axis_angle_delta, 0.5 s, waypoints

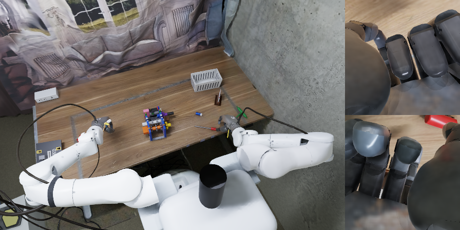R 369 -337 48, 20 22 -95, -71 71 2, 34, tips -51 -143 232, -48 -186 232, -8 -128 156, 13 -124 144, 20 -139 139. L 533 267 113, -4 -16 -99, 97 23 -8, 0, tips -43 167 216, -45 171 217, -16 144 139, 0 148 130, 17 150 127. Camera -195 170 1238, 52 -19 -83, -34 -94 0

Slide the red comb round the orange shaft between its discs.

right position: -0.2 0.2 -0.1; rotation: 0.38 0.87 -0.30 0.4; gripper: 3.6; thumb: 0.0 0.0 0.0; index: 0.0 0.0 0.0; middle: 0.0 0.0 0.0
left position: -0.1 6.1 -1.6; rotation: 0.70 -0.39 -0.60 33.8; thumb: 0.0 0.0 0.0; index: 0.0 0.0 0.0; ring: 0.0 0.0 0.0; little: 0.0 0.0 0.0
